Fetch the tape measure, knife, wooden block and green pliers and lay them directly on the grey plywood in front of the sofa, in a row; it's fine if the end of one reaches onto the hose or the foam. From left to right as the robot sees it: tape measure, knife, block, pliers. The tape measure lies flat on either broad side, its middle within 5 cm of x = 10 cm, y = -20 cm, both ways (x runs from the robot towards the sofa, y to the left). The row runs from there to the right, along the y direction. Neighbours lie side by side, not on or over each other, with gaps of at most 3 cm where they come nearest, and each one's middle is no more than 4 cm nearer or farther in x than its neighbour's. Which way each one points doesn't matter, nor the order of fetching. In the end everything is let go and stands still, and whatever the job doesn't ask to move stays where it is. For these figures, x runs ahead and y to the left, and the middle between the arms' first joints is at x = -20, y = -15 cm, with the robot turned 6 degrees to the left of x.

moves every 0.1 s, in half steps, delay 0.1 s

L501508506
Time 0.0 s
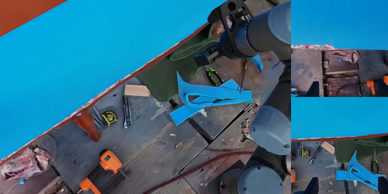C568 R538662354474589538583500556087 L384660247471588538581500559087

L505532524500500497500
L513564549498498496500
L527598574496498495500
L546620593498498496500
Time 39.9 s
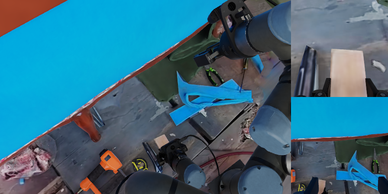C568 R538662354474589538583500556087 L516810316474582552587497549054

L499508502
L499508502
L499508502
L499506502
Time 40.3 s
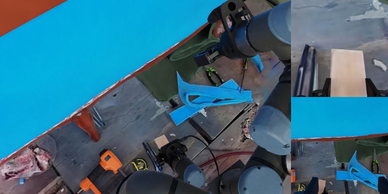C568 R538662354474589538583500556087 L516811316474581552587497549054

L499506502
L499504502
L499506502
L499506502
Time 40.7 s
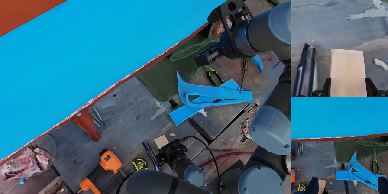C568 R538662354474589538583500556087 L516812316474581552587497549054

L499506502
L499504502
L500504503
L500506503
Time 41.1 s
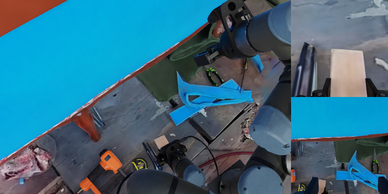C568 R538662354474589538583500556087 L516813316474581552587497549054

L499506502
L500504500
hold
hold
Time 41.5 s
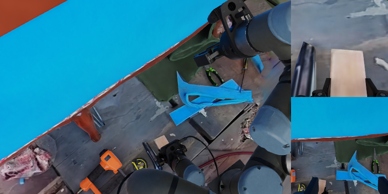C568 R538662354474589538583500556087 L516814316474581552587497549054

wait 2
L500502500500500500514
L500500500500500500507
L500500500500500500507
hold
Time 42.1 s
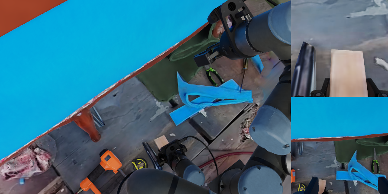C568 R538662354474589538583500556087 L516814316474581552587497549061

L500460500
L500420500
L469396492496504499500
L439404485492508497500
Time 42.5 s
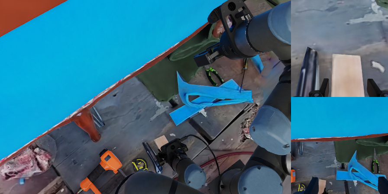C568 R538662354474589538583500556087 L516806316474582552587497549061

L415412477490510497500
L417410479492510497500
L417410479491508499500
L415410477491508499500
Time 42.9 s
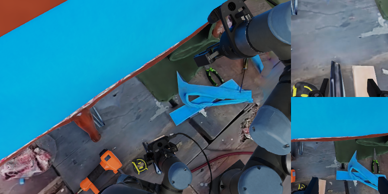C568 R538662354474589538583500556087 L502790312478585548590498544061

L417410479491508499500
L415412477492510497500
L417410479492510497500
L415412477492510497500
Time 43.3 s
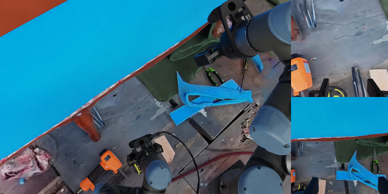C568 R538662354474589538583500556087 L487774308482588544592499539061

L415410477491510499500
L415412477491508499500
L446442485494506498500
L476474495
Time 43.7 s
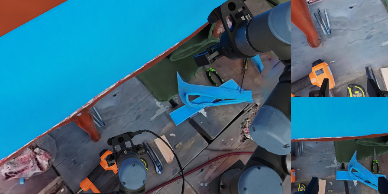C568 R538662354474589538583500556087 L472758304486590540594500533061

hold
hold
hold
R501518513498500499500
R507568542494500491500
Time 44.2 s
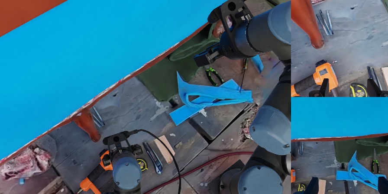C568 R538662354474589538583500556087 L471756304487591540595500533061

R526640583489500485500
R559712610481502481500
R605762611476502482500
R582680565483502490500
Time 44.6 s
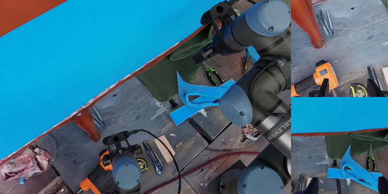C568 R544689369482593531583497556087 L471756304487591540595500533061

R607686541481500491500
R630700516480500497500
R619680510481500496500
R606648483484502501500
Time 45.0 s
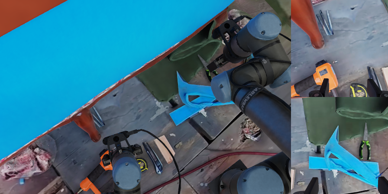C568 R566727376487597519583500555087 L471756304487591540595500533061

R592624473486502502500
R596628466486502502500
R540554482
R509514494
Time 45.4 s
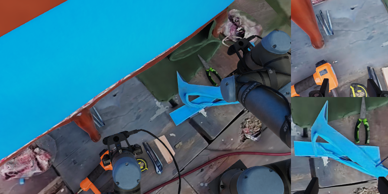C568 R582748372486598511584505554087 L471756304487591540595500533061

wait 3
R500504507
R497518525498500499500
R494538552495502496500
R493564577493502492500
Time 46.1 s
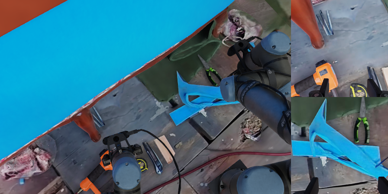C568 R582751374487599510584506554087 L471756304487591540595500533061

R492588593490502490500
R491612597488502489500
R489630596488502489500
R492642586491504489500
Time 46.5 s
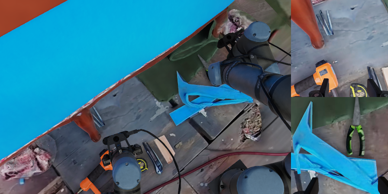C568 R580768390493600504585504553087 L471756304487591540595500533061

R494644572491502489500
R496634556491502491500
R496610539493500492500
R498572523
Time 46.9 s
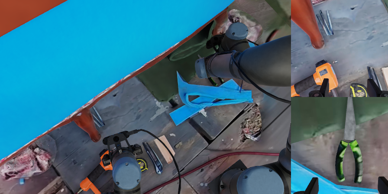C568 R579793403499600498586502552087 L471756304487591540595500533061

R500532510
R502508504
hold
hold
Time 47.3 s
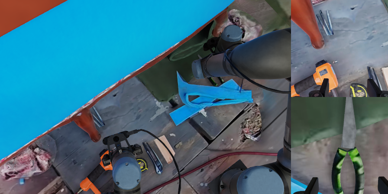C568 R579799405500600497586501552087 L471756304487591540595500533061

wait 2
R499506502500500500490
R499512502500500500490
R499516504500502500491
R499514504
R499510504
